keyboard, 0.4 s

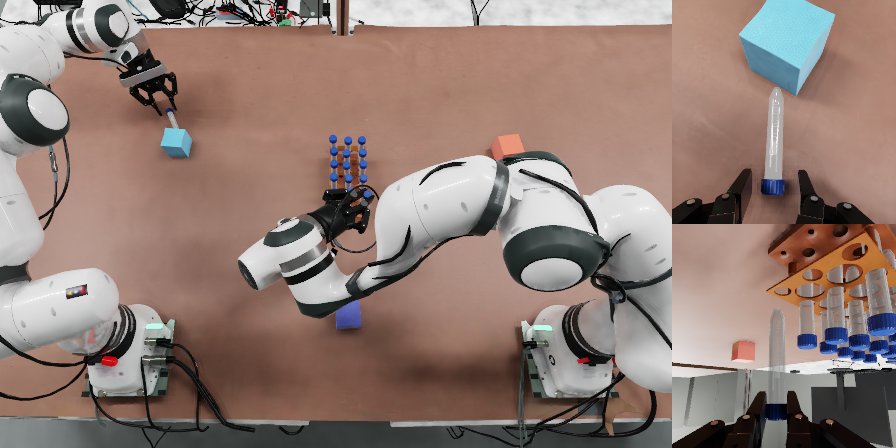R 62 879 393, 66 40 64, -70 3 71, 20. L -522 1017 750, 16 92 -35, -90 -1 -43, 41. Camera 1045, -1 94 35, 100 1 0

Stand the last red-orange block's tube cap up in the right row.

R> f3 x20 L> d1 f3
